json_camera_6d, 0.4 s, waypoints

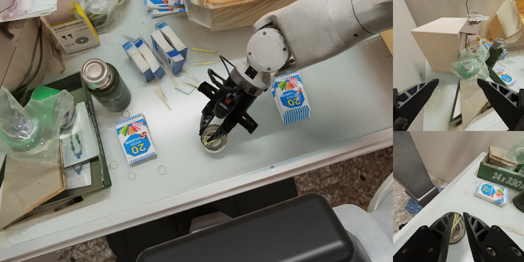R 27 7 826, -48 67 56, -76 -64 11, 21. L -427 113 651, 4 -68 73, 100 5 0, 82. Camera 890, 0 -18 -98
{"right": {"position": [0.027, 0.007, 0.826], "rotation": [-0.435, 0.376, -0.818, -0.763, -0.637, 0.112], "gripper": 0.021}, "left": {"position": [-0.427, 0.113, 0.651], "rotation": [0.033, -0.727, -0.686, 0.999, 0.050, -0.005], "gripper": 0.082}}

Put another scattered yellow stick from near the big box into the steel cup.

{"right": {"position": [0.028, 0.005, 0.807], "rotation": [-0.549, 0.247, -0.799, -0.571, -0.808, 0.142], "gripper": 0.022}, "left": {"position": [-0.427, 0.113, 0.651], "rotation": [0.033, -0.727, -0.686, 0.999, 0.050, -0.005], "gripper": 0.082}}
